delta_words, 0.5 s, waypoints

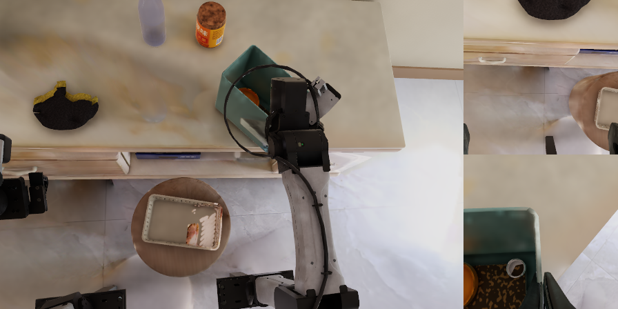R 255 681 279, 46 72 52, 75 0 -66, 3. L -298 649 109, -4 88 46, 100 0 8, 98. Camera 1211, 14 96 26, 99 -14 0

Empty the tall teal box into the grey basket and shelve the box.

R left 9 up 6 near 12 tipaway 1 cw 11 close 3 L right 0
